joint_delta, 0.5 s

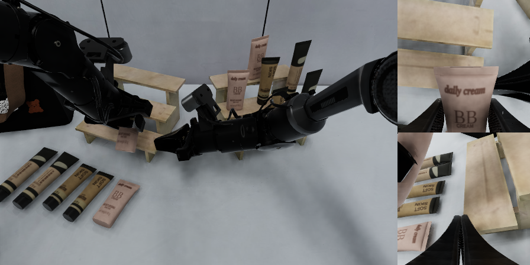R joints 24 138 -78 -75 -51 56, 407 52 63, 16 93 -34, 89 -28 -35, 0. L joints -25 106 -70 -4 29 -7, 398 104 122, 41 -25 -88, -29 -95 14, 39. Camera 29 -13 439, 74 -2 -68, -1 -100 1

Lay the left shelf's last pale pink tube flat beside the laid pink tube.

R378331797675435273518 L406640366516815432461
